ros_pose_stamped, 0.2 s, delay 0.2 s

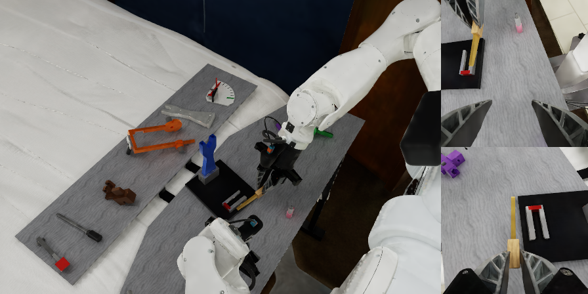R 314 -48 210, 14 49 -86, 95 -31 -2, 14. L 276 129 239, 4 -50 -87, -95 24 -19, 50. Camera 108 450 1038, 36 -52 -78, -82 -57 0
right_pose: {position: {x: 0.3144, y: -0.0481, z: 0.2101}, orientation: {x: -0.781, y: -0.566, z: -0.208, w: 0.162}}
right_gripper: {position: 0.0138}
left_pose: {position: {x: 0.2760, y: 0.1287, z: 0.2388}, orientation: {x: 0.575, y: -0.776, z: 0.221, w: 0.136}}
left_gripper: {position: 0.0496}

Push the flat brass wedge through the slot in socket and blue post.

right_pose: {position: {x: 0.3997, y: -0.1289, z: 0.2035}, orientation: {x: -0.761, y: -0.580, z: -0.230, w: 0.177}}
right_gripper: {position: 0.0000}
left_pose: {position: {x: 0.2759, y: 0.1286, z: 0.2387}, orientation: {x: 0.575, y: -0.775, z: 0.221, w: 0.137}}
left_gripper: {position: 0.0493}
